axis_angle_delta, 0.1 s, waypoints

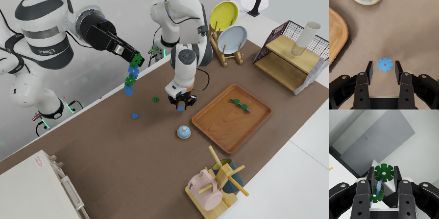R 570 -202 636, 100 5 6, -2 -65 76, 32. L 453 95 36, 0 -1 -100, -74 -67 1, 42. Camera 877 -376 957, -42 36 -83, 65 76 -1

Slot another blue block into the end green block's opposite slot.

right position: -0.7 -0.2 0.0; rotation: 0.91 0.18 0.37 2.5; gripper: 0.0
left position: -1.0 0.6 -1.3; rotation: 0.97 -0.11 -0.23 1.0; gripper: 4.1
